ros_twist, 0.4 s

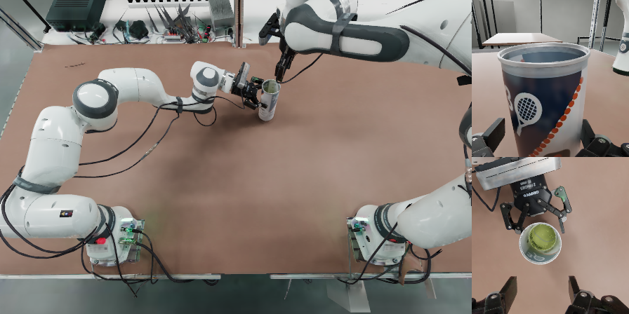R 518 -154 303, 0 -1 -100, 88 -48 1, 61. L 528 -123 127, -25 -94 -25, -97 25 1, 85. Camera -54 19 936, 35 1 -94, 0 -100 -1

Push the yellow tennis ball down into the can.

right_twist: {linear: {x: -0.017, y: -0.032, z: 0.010}, angular: {x: -0.01, y: 0.00, z: -0.01}}
right_gripper: {position: 0.086}
left_twist: {linear: {x: 0.016, y: 0.061, z: 0.042}, angular: {x: 0.00, y: 0.00, z: 0.00}}
left_gripper: {position: 0.086}
